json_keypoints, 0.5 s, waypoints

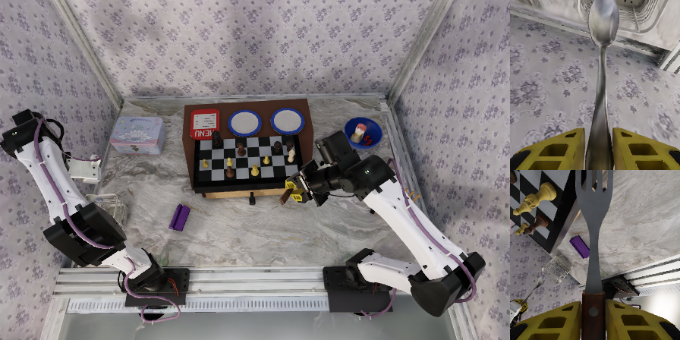R 185 -98 257, 17 63 -76, -70 -46 -54, 14. L 205 522 254, -2 34 -94, -96 -28 -8, 16. Camera -171 -6 974, 50 1 -86, -1 -100 -1
{"right": {"points": [164.3, -173.4, 347.8, 196.5, -90.1, 265.8, 172.7, -105.9, 247.5]}, "left": {"points": [207.8, 481.4, 366.6, 188.4, 516.7, 252.2, 222.5, 526.7, 255.0]}}

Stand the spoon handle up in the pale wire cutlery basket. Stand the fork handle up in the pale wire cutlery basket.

{"right": {"points": [164.5, -172.2, 348.1, 191.8, -91.6, 262.9, 177.8, -100.9, 252.0]}, "left": {"points": [204.0, 483.6, 353.8, 188.2, 518.5, 239.7, 207.2, 524.5, 240.6]}}
